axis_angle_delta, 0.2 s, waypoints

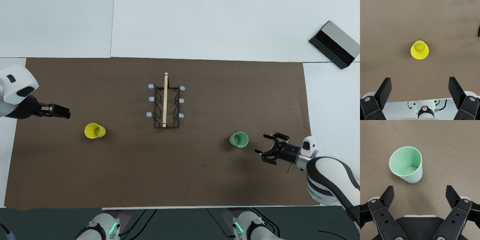R 457 -396 107, 33 59 -74, 78 -61 -15, 88. L 551 413 332, -4 -1 -100, -8 -100 1, 88. Camera 457 13 876, 14 -3 -99, 0 -100 3

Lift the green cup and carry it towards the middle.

right position: -0.2 0.4 -3.0; rotation: 0.41 -0.53 0.74 12.2
